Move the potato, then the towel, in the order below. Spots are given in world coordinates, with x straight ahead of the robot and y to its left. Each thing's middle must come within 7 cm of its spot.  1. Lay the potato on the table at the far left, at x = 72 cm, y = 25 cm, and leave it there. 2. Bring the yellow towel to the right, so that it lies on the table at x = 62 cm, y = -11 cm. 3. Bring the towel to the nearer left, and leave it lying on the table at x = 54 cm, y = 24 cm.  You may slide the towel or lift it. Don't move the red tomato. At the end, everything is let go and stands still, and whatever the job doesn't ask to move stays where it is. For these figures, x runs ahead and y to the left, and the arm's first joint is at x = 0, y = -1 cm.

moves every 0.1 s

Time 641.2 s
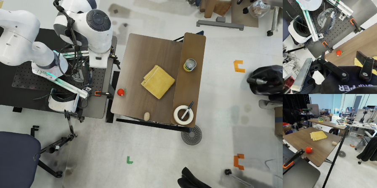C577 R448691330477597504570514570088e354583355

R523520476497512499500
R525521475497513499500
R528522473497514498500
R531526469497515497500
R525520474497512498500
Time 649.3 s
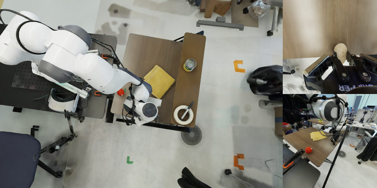C577 R509777272502600500597498476029e432634317

R500449513
R498447524
R496457528501500503490
R494468529501501504490
R490481522500502504490
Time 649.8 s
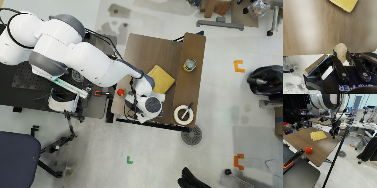C577 R514763277503600501598497479029e429626321

R488490514500503504490
R486494508500503504490
R487494505500503503490
R488494504500503503490
R489493504500503503490
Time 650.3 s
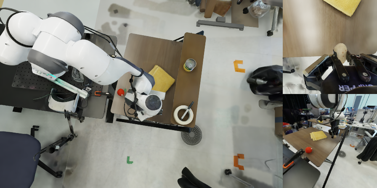C577 R513762279503600501598498478029e429625322

R490493503499503503490
R493494502
R495496501
R498499501
hold
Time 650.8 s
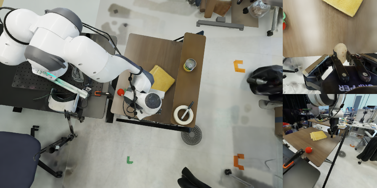C577 R510760280500600501597500476029e428622323

R500502498
R501502498
R501501498
R502501498
R502501499
R502501499
R502501499
R502501499
R505501506500496499490
R508501514500493499490
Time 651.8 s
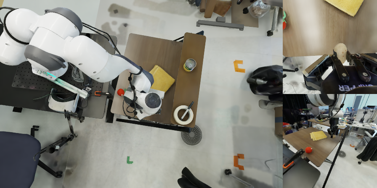C577 R510760280500600500597500477029e428622324

R513501528499487499490
R517501539499482498490
R515501537500482498490
R515501540500481498490
R514501540499480497490
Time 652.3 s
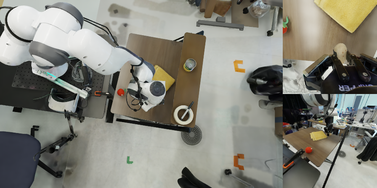C577 R516760293499600498600500494029e430622328

R513500536499481497490
R513500540499479497490
R514499542500478497490
R513499538500480497490
R513498540500479498490
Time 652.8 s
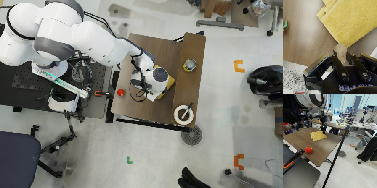C577 R521761308501600497598499518029e431622333

R514498541499479498490
R514499538499480498490
R516499540500479497490
R517499542500478497490
R516499537500480497490
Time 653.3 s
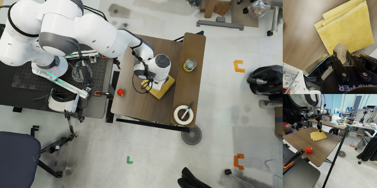C577 R525760321503600496592499539029e432622338

R518500539500480497490
R520500541500479497490
R520501538500480497490
R522502539500479497490
R524504541499478497490
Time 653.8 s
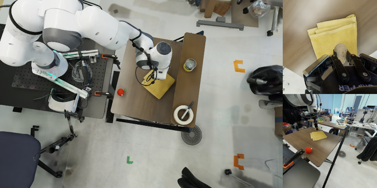C577 R530759338505600495579499561029e433623343

R523504537500480498490
R524505540500479498490
R524505542500478498490
R522504538500480498490
R522504540499480499490
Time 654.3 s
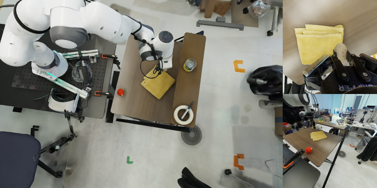C577 R536759353509599495563498578029e436626348

R523504541499479499490
R521504538499480499490
R522504540500479499490
R522504542500478499490
R521504538500480500490
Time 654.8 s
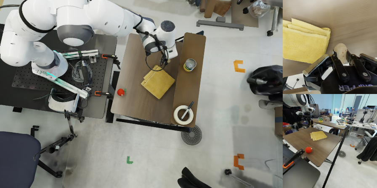C577 R542759368511599496542499591029e438630352

R523509539499478500490
R524514540499476499490
R520513530499481499490
R519524523500487500490
R518530517500492500490
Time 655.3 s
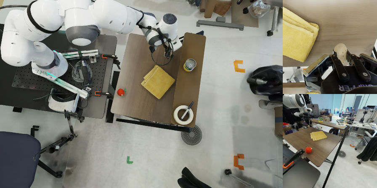C577 R547763379513599496522501597029e440637356

R518532514501494500490
R516527511501495500490
R515524507501496500490
R513521504501497500490
R512519503
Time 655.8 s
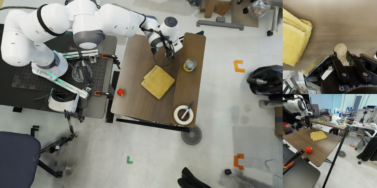C577 R549772382512599497520501598029e443646358

R510517503
R509513503
R508511503
R508510502
R508511502
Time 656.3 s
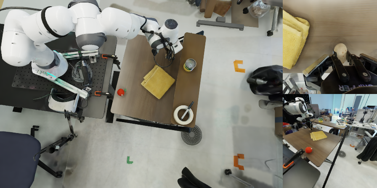C577 R550776382512599497520501598029e444651358

R507512502
R507511502
R506509502500498499540
R506506502500498499540
R506504501500498499540
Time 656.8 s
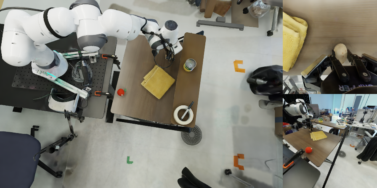C577 R551778382512599497520501598036e444653358

R507502501501498499534
R506502500501498499525
R506503500500498499517
R505503500500498500508
R504503500
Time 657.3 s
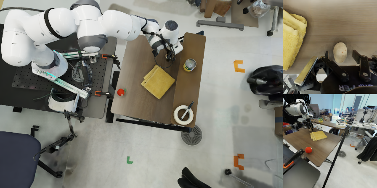C577 R552778382513599497518500598071e444654359

R502502501
hold
hold
R499499501
R499498501
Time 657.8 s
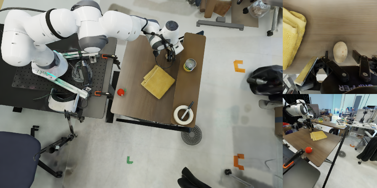C577 R553779382513599497517501598071e444656359

hold
hold
hold
hold
hold
hold
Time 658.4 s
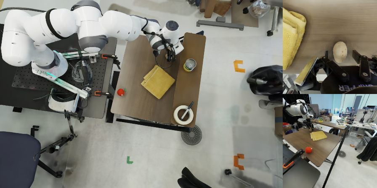C577 R553779382513599497518501598071e444655359

hold
R497491500
R496483500
R493465498
R487449496
R478450484501505502500
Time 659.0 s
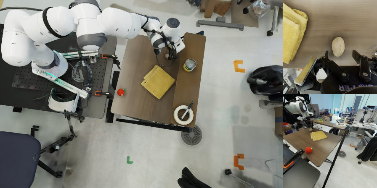C577 R554771383514599497518500598071e444651358

R470456471502510504500
R469471469502511504500
R467485461501514505500
R466494459501517505500
R467498458502518504500
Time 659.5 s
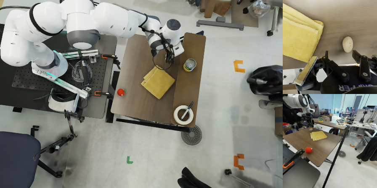C577 R547763371509600498530499595071e441638353

R467499456502519504500
R469497454502519504500
R470496456501518503500
R471496456501519503500
R471496457501519502500
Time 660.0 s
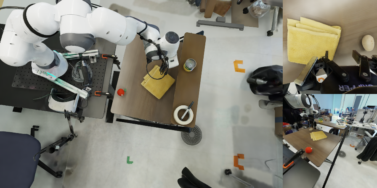C577 R539764355503600499549500587071e439633347

R472496459501518502500
R477496470501514501500
R481500477501512501500
R483504482501511500500
R485507484501510500500
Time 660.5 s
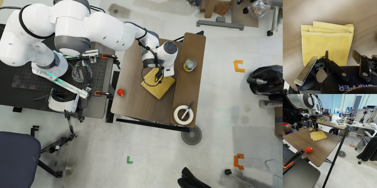C577 R534765344499600500560500580071e438631343

R487508485500509500500
R489507487500508499500
R493507491500507499500
R495508494500505498500
R496510496500504498500
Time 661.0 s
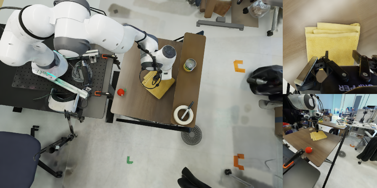C577 R531767341498600501565501576071e437631341

R497512497500504498500
R497513497500504498500
R498510497500503498500
R500507497500503498500
R500504497500503498500
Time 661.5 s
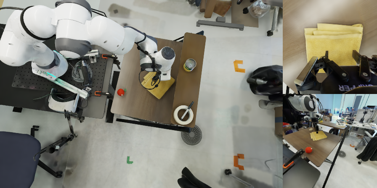C577 R530770340497600501565501576071e438632341

R501503497500503497500
R501502497500503497500
R501503497500503498500
R499503498500503498500
R498502499
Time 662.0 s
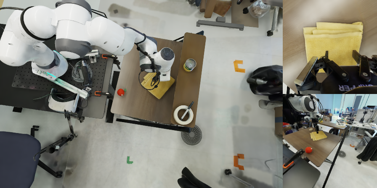C577 R530771340499600501567500575071e438632341

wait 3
R500497500
R500497500
R500497500
R500497500
R500498500
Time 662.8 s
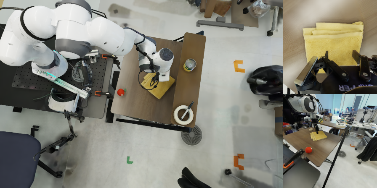C577 R530771340500600501567499574071e438632341

hold
hold
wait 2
R498505502
R498510502
R498514503
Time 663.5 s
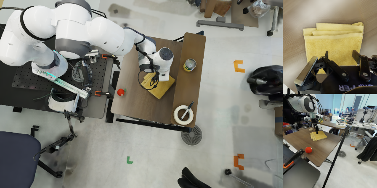C577 R529772340500600501567500574071e438632341

R500517504
R502516503500500500460
R504513503500500499460
R506510502499500499460
R507508501499500499466
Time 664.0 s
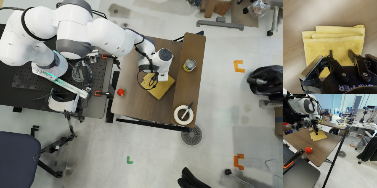C577 R528774341499600501567500574046e438633341

R507507501499500499475
R507507501500499499483
R507507500500499499483
R506506499499500499483
R505504499
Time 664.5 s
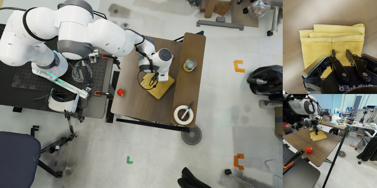C577 R529776341499600501567500574035e439635341

R504502499499500500489
R502500498499500500490
R500501498500500500490
R498501498500500501490
R498500498
R498500498
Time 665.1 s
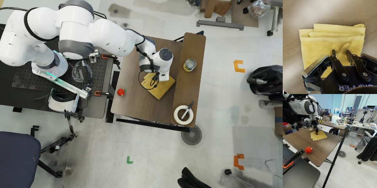C577 R530776341500600500567500574035e439635341

R498500499
R497500499
R494498494500498501490
R491495488500497501490
R484495476500490501490
R478495467501483501490
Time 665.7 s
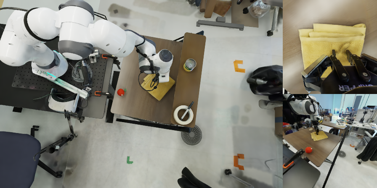C577 R530776339500600500566500575035e439635341

R471495458501477501490
R467495455501474500490
R472494471502480500490
R472494475502479499490
R471494476502476499490
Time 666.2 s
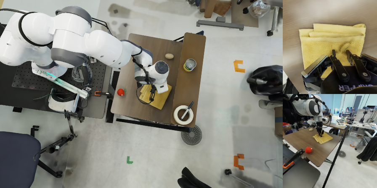C577 R523776322499600498544502590035e436633331

R476494484502480499490
R473493479503479499490
R472493475503477499490
R476493482502481499490
R476493480502482499490
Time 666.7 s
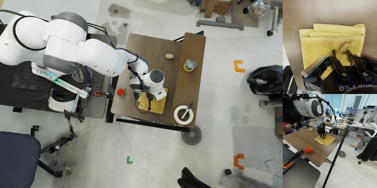C577 R516776311498600498522502598034e433631324

R478493483502482499490
R480493486502482499490
R481493488502484499490
R483493490502486498490
R486493496502490498490
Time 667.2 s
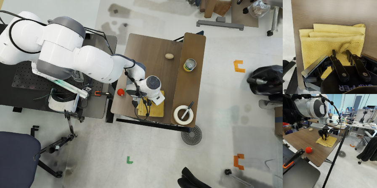C577 R512776303498600498506502600034e430630319

R489493501502493498517
R491493505502495498517
R493493507502496498517
R494493508502496498509
R495492509502496498500
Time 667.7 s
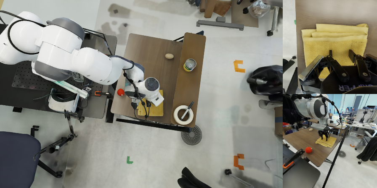C577 R510776302498600499502501600051e429629318

R495492507502497498500
R496493505
R498494501
R499496500
R501498499
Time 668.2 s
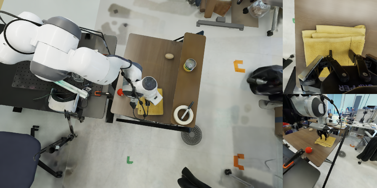C577 R509774304500600501500499600051e427627317

hold
R502497499
R502492499
R501488499500500500519
R501485500500500501519
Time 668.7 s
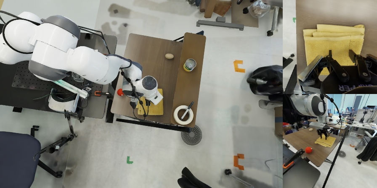C577 R510772304501600500500500600058e427626317

R499488500500500501517
R497492500500501502508
R496497500
R496499501
R496500501
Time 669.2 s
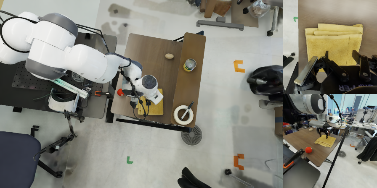C577 R510770304501600500499500600070e426624317

R497500500
hold
hold
hold
R502500501
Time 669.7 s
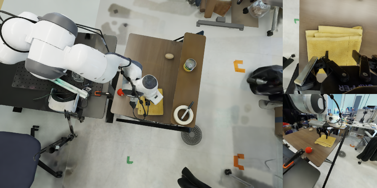C577 R509770304499600500500500600070e426623317

R503501501
R503501501
R502501500
R502501500
R502501500
R502501500
R501502500
R501502500
R502507501
R502511501
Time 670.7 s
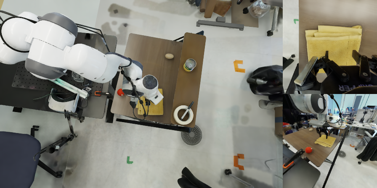C577 R509769304499600500501500600070e426623317

R503514502
R503513501
R504512500
R504512499
R505512499
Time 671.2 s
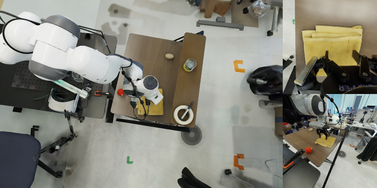C577 R509773305498600501500499600070e427626317

R505513499
R505511498
R504509497499500498460
R504506497498500498460
R504505496498500498460
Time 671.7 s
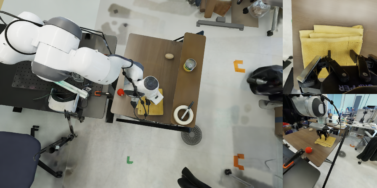C577 R509775306498600502500498600058e428628317

R504504496498500498466
R504504496498500498475
R503504497498500499483
R502503498499500499483
R501502498499500499483
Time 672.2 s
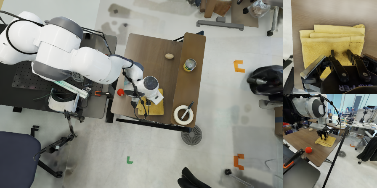C577 R510776305499600501501499600041e429628317

hold
hold
hold
hold
hold
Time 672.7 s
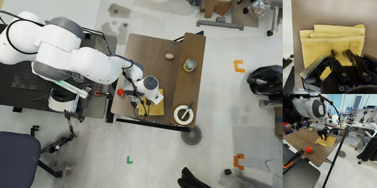C577 R511776305500600500501500600041e429628318

hold
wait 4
R499498510
R499495519
R497495534
R495495547
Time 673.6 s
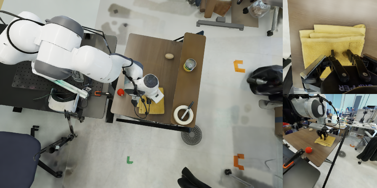C577 R511776309500600500501500600041e430628319

R493495553
R490494555
R489493553
R488493551500499501487
R489492536500499501487
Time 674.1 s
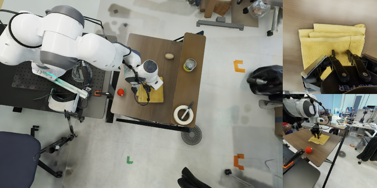C577 R511777328500600501500499600037e432626327

R490492536499499501487
R490491537
R490491544
R491491536
R491491538
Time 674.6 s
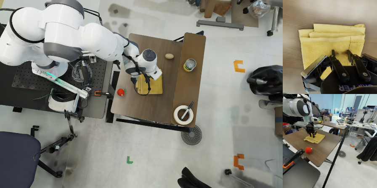C577 R509777343499600500499500600038e433625335

R491492539
R490492543
R491492535
R491492536
R491491538
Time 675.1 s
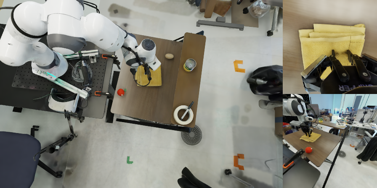C577 R508777357499600500499500600038e434624342

R491492543
R491492535
R491492536
R491492538
R491492542
